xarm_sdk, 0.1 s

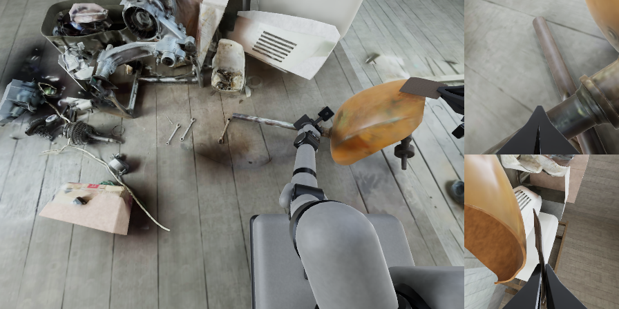R 480 -277 430, 68 69 -25, 5 30 95, 4. L 580 -35 103, 62 -42 -66, -72 -65 -26, 0. Camera 81 295 909, 41 1 -91, -1 -100 -2
right.set_servo_cartesian([479.8, -277.3, 430.4, 104.7, 9.8, 138.0])
right.set_gripper_position(36)
left.set_servo_cartesian([579.9, -34.5, 102.5, -158.3, -44.7, -63.6])
left.set_gripper_position(0)

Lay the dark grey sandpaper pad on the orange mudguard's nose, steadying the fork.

right.set_servo_cartesian([478.4, -275.6, 426.6, 105.2, 9.0, 138.4])
right.set_gripper_position(0)
left.set_servo_cartesian([569.3, -31.3, 87.9, -160.0, -43.6, -62.3])
